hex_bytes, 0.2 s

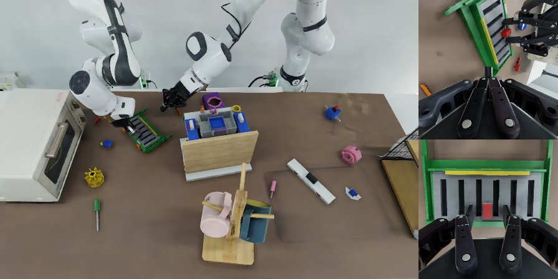R -277 844 636, 24 95 20, 67 -1 -74, 44. L -169 794 719, -71 68 -16, -66 -73 -19, 0. Camera 884, 2 81 58, 100 -2 0

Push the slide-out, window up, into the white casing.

7FC8158108008008007E2800800800800800800FFE
